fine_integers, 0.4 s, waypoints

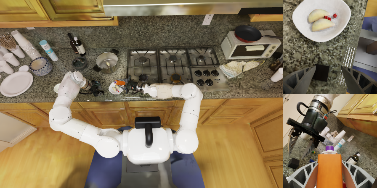R 487 214 142, 25 97 4, 71 -21 67, 34. L 459 365 45, 17 -39 -90, -95 -30 -5, 44. Camera -160 18 1092, 49 1 -87, 0 -100 -2
48699,21374,14181,-10035,-16473,-19243,3406,45943,36483,4455,23007,-17107,5519,4389

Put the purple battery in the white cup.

48729,21306,14293,-10020,-16469,-19250,2127,42933,32491,7455,23134,-12261,10165,1976
